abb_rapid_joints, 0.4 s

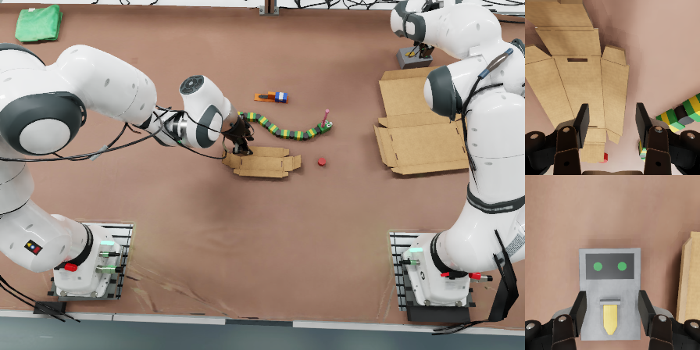R joints 19 53 -26 -78 8 130 78, 748 -573 64, 4 -25 -97, -98 -19 1, 56. L joints -32 27 -21 -130 -38 169 -103, 347 45 56, -3 -37 -93, 100 -4 -2, 50. Camera -142 -15 1094, 35 1 -94, 2 -100 -1
T_ROB_R: MoveAbsJ [19.3,53.4,-25.9,-77.5,7.9,129.7,77.9], vmax, fine, tool0;
T_ROB_R: g_MoveTo 55.9;
T_ROB_L: MoveAbsJ [-32.0,26.5,-20.7,-129.7,-37.6,168.8,-102.8], vmax, fine, tool0;
T_ROB_L: g_MoveTo 49.7;

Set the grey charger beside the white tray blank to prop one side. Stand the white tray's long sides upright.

T_ROB_R: MoveAbsJ [19.3,54.8,-25.7,-77.3,7.7,130.8,78.5], vmax, fine, tool0;
T_ROB_R: g_MoveTo 87.8;
T_ROB_L: MoveAbsJ [-31.8,28.4,-21.2,-129.3,-37.9,170.8,-101.9], vmax, fine, tool0;
T_ROB_L: g_MoveTo 69.8;
